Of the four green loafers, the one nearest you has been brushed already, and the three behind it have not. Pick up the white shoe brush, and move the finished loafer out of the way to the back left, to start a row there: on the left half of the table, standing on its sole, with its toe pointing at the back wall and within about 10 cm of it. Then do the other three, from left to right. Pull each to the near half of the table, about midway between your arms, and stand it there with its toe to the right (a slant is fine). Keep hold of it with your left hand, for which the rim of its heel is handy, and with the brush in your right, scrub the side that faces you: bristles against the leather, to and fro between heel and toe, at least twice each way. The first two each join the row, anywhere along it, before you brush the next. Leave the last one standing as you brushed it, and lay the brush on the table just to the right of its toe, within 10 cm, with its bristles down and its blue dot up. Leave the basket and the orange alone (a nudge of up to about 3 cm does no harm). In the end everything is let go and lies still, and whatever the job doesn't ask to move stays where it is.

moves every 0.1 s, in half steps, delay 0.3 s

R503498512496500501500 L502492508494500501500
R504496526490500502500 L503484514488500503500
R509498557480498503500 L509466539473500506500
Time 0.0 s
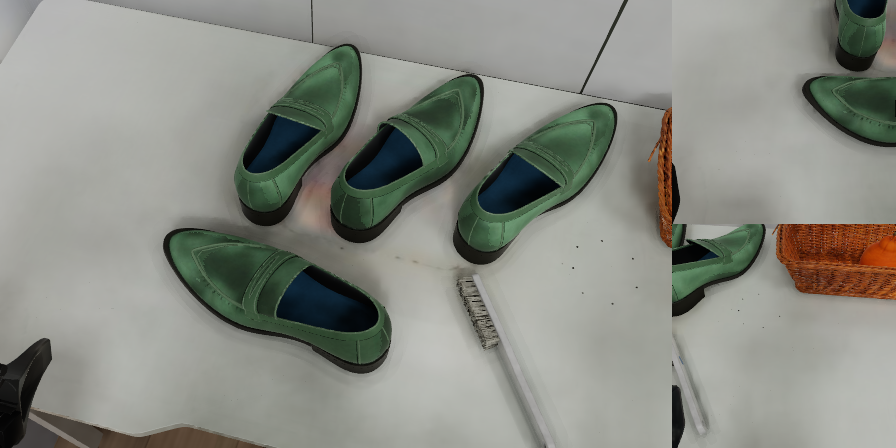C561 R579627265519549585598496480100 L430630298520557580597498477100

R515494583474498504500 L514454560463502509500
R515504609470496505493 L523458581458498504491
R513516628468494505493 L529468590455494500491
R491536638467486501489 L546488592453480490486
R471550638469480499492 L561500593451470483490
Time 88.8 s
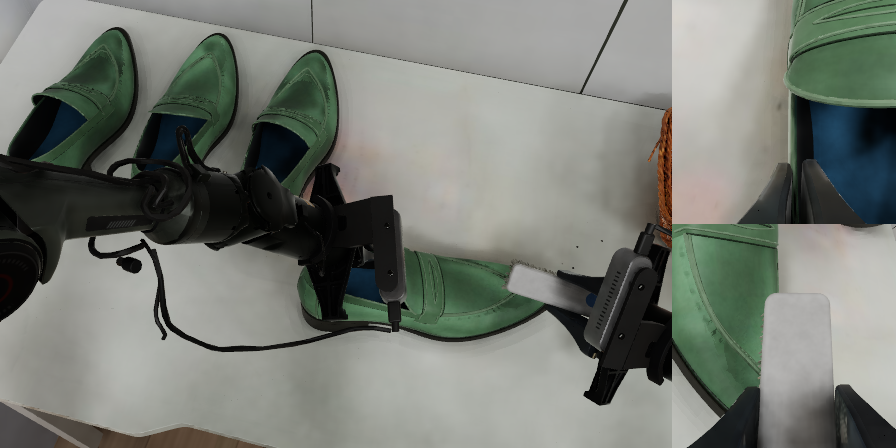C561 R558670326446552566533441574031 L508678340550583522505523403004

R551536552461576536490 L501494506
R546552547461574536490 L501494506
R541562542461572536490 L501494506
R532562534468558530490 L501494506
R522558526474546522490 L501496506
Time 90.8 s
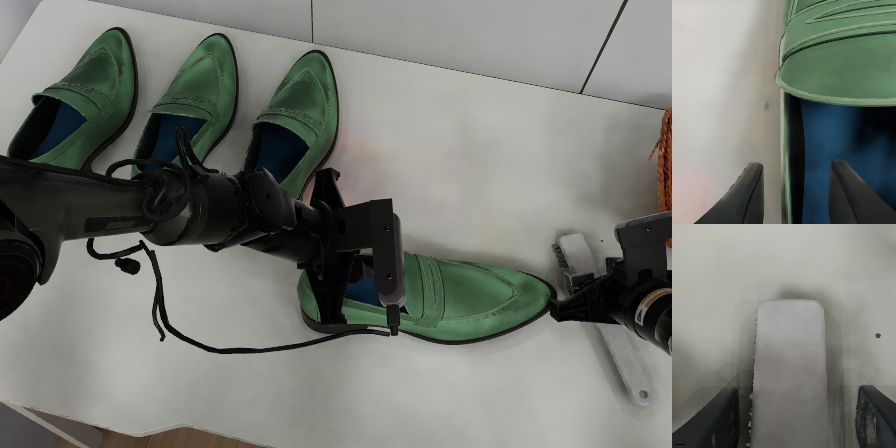C561 R574690342485572568597498524050 L508678338551584520504521402027

L501498504
hold
hold
hold
R502488489 L496482499
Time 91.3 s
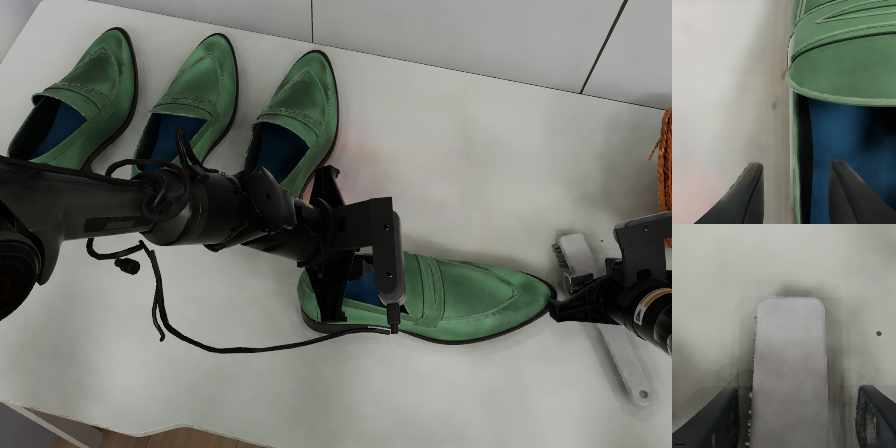C561 R574691342485572567597498524050 L508678339550584522505522403027

R505476478 L491464496
R510450455 L479428490
R511430434 L469402483
R513416431 L457382475
R512412438 L449370477495500503500
R511420448 L457396483
R510430453 L465426490
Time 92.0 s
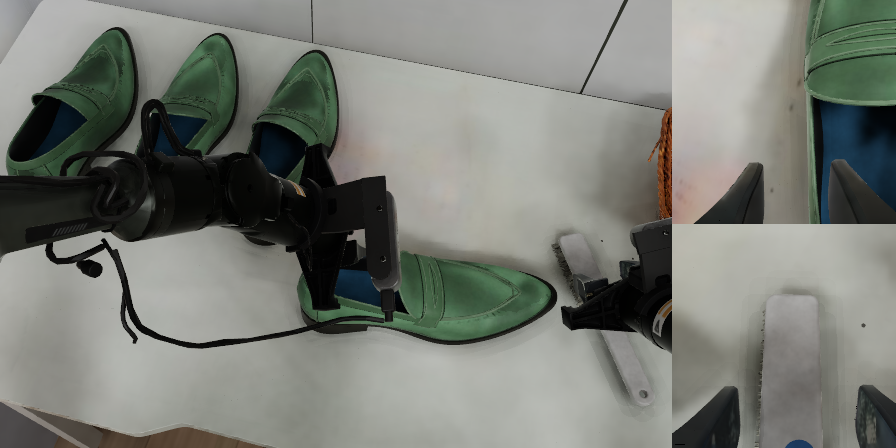C561 R575682336485572568597497524050 L505664338552582524505525403027

R507448459 L478466493
R506460464 L487490497
R506480474 L492500500
R506496482 L494502501
R505502486 L495500503
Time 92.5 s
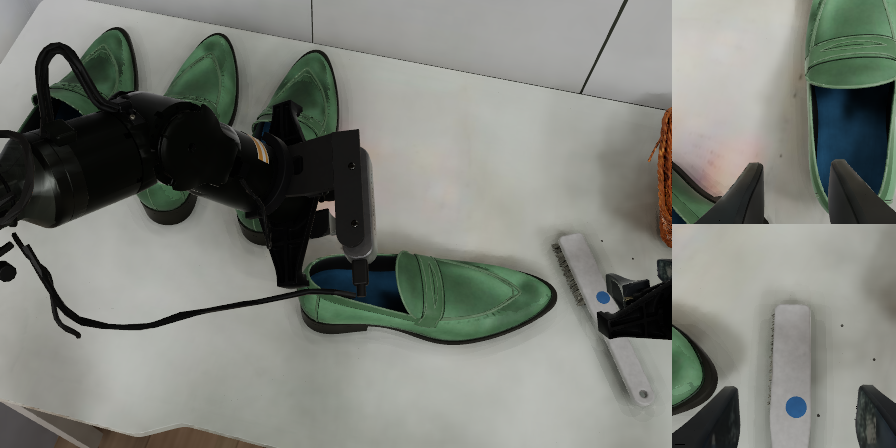C561 R576665328484571569597497525050 L499646335552583522505523403027

R504502489 L495500503
R504504491 L496500501
R504504491
R503502493
R503502495
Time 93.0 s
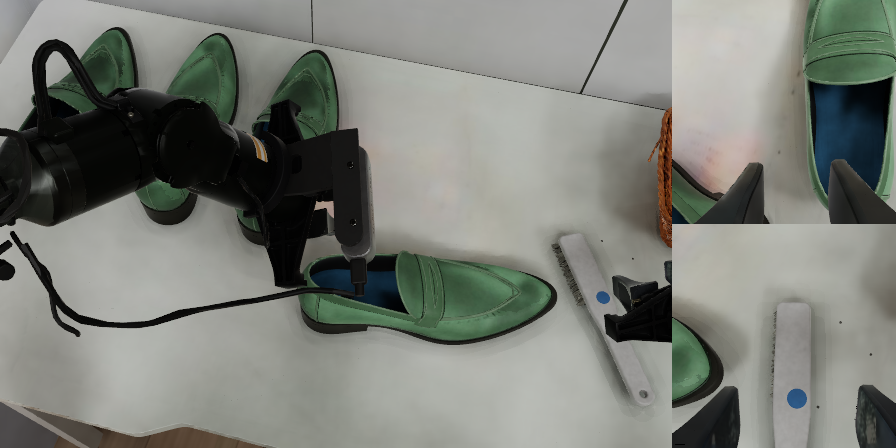C561 R577663327484571568597497525050 L499646335551583522505522403027

hold
hold
hold
hold
hold
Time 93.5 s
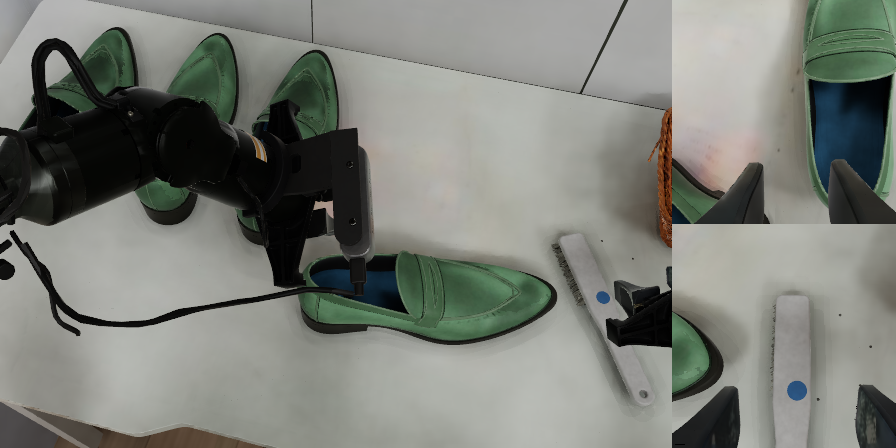C561 R577663326485572568597498524050 L499646335550584522505522403027

hold
hold
hold
hold
hold
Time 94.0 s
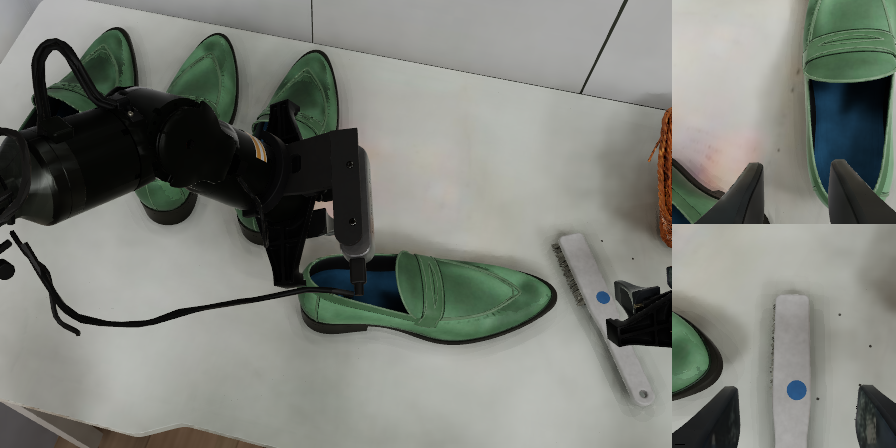C561 R577663326485572568597498524050 L499646335550584522505522403027

hold
hold
hold
hold
hold
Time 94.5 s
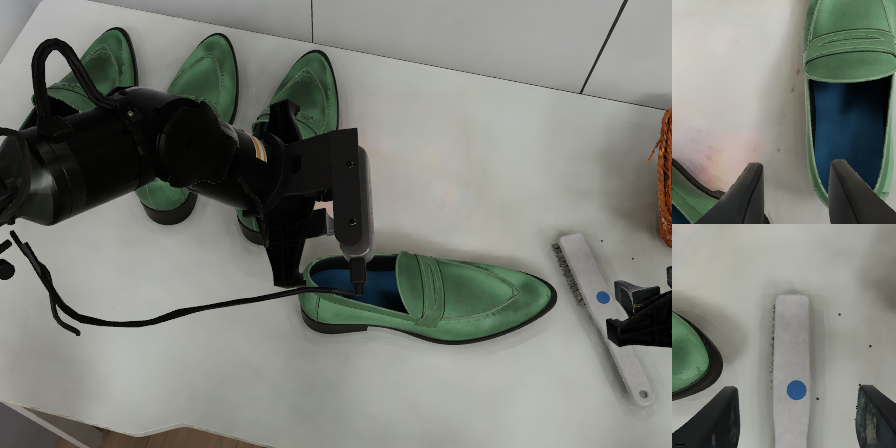C561 R577663326485572568597498524050 L499646335550584522505522403027

done
